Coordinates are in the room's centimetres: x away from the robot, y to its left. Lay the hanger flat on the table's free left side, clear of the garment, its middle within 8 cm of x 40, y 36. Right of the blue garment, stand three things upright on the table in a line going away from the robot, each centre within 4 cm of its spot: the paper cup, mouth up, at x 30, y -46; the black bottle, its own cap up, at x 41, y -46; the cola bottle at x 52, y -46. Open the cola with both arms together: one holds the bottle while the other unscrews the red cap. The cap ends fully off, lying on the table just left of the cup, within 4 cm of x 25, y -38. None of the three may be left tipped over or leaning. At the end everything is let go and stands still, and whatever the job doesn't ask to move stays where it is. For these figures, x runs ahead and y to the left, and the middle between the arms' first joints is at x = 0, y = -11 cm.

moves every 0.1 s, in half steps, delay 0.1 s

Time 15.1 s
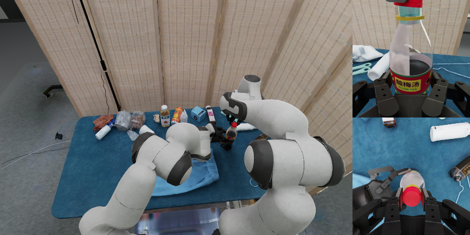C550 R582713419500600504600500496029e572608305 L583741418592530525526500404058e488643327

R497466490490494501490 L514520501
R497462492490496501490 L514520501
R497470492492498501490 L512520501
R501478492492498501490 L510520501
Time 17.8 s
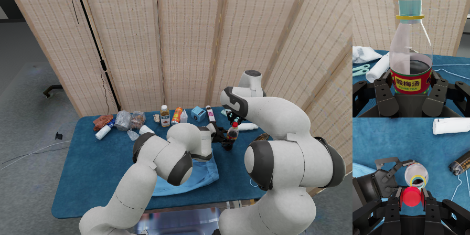C550 R582710414500600496600500500029e571608303 L585741418592530525526500403058e488644327

R477542317480500500490 L498520502
R472568318482500498490 L498520502
R468590326482500498490 L498520502
R466614344484500498490 L498520502
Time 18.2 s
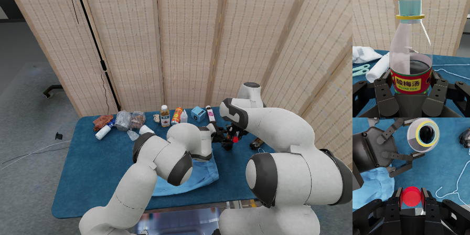C550 R579717392499599483600501500029e569606294 L585741418592530524526500403058e488644327

R466628362488500499490 L498520502
R467638376490502499490 L498520502
R468642384490504499490 L498520502
R469638394490504497490 L498520502
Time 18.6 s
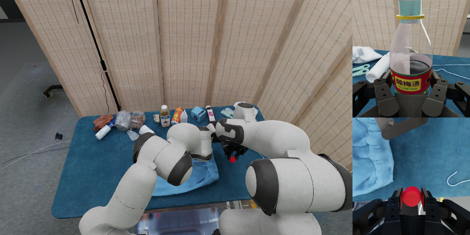C550 R575735372499597474600501502029e568605291 L585741418592530524526500403058e488644327

R470636404492504497490 L498520502
R474624419494504497490 L498520502
R479614427494504497490 L498520502
R484598442496504496490 L498520502
